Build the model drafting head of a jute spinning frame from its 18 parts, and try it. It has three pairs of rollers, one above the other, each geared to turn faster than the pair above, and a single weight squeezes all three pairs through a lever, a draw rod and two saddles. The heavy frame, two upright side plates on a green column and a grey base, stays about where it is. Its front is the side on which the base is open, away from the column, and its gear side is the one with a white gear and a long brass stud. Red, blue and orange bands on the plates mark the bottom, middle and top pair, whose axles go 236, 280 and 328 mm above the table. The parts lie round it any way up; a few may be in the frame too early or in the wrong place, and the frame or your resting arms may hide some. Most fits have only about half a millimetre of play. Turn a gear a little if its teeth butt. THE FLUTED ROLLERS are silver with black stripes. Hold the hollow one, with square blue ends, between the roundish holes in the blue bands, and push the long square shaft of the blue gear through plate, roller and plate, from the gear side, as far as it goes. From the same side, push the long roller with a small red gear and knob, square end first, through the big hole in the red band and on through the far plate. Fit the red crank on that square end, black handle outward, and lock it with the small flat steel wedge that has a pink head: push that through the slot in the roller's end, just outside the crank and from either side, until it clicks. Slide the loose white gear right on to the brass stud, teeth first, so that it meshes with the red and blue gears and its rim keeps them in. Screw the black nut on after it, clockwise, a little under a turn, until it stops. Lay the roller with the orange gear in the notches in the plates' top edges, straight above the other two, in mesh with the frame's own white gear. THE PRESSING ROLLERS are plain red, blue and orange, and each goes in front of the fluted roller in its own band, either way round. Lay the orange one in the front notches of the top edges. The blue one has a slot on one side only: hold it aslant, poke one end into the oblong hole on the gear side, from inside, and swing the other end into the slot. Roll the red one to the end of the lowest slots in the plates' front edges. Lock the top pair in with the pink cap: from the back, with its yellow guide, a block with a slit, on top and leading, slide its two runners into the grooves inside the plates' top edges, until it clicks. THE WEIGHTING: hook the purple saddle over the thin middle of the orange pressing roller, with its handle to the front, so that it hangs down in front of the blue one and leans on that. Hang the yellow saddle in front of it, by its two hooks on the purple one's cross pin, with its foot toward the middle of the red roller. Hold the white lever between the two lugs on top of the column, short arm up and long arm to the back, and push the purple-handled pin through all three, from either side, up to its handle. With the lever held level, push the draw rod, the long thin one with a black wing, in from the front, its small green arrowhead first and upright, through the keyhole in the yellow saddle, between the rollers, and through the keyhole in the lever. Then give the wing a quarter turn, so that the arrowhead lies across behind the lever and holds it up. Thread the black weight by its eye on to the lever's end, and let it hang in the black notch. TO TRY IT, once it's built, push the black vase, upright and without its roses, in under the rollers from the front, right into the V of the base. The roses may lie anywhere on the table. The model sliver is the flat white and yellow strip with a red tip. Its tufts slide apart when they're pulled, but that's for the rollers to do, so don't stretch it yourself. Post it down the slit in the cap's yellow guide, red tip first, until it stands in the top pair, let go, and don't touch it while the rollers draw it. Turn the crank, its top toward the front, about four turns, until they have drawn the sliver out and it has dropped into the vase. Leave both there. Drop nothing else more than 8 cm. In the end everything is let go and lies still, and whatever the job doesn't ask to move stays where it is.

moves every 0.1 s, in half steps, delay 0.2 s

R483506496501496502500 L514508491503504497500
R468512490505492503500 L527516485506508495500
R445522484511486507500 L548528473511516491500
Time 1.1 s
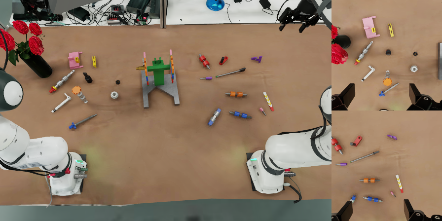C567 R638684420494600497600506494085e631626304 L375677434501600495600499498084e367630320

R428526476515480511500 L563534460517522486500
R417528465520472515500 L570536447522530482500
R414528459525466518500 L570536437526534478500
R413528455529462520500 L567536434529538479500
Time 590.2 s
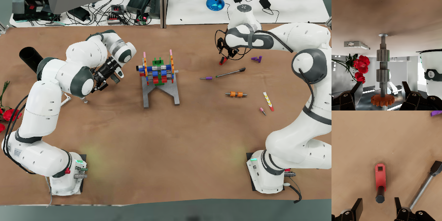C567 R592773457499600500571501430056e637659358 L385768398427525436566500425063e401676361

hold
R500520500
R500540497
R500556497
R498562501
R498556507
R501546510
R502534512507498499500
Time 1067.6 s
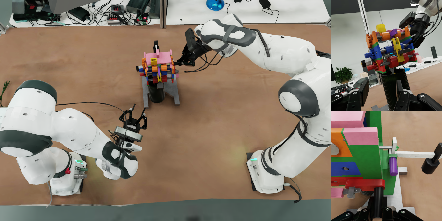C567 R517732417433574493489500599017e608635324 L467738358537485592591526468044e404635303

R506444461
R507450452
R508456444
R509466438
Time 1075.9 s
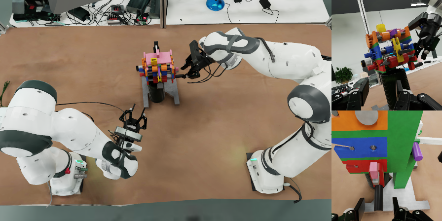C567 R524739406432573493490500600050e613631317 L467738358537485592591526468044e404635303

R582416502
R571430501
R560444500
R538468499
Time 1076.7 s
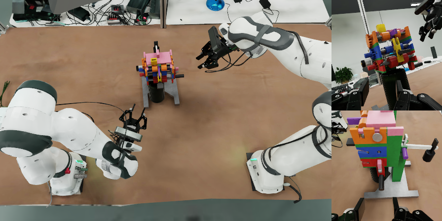C567 R540722407432573493490500600050e624627308 L467738358537485592591526468044e404635303

R503500503
R504500505
R501500504
R501498504
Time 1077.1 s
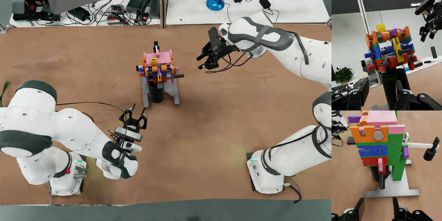C567 R540722407432573493490500600050e624627308 L467738358537485592591526468044e404635303

hold
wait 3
R498498504
R498498504
R498498504
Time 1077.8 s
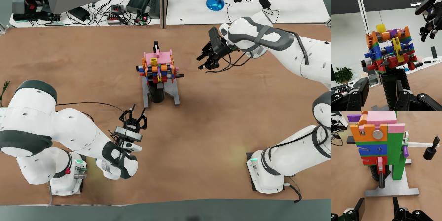C567 R541722407432573493490500600050e624627308 L467738358537485592591526468044e404635303

R498498504
R497498503
R497498503
hold
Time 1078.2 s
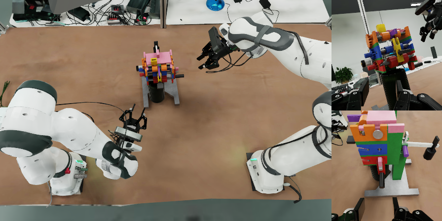C567 R541722407432573493490500600050e624627308 L467738358537485592591526468044e404635303

hold
hold
hold
hold
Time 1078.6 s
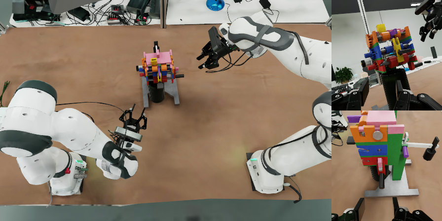C567 R540722407432573493490500600050e624627308 L467738358537485592591526468044e404635303

done
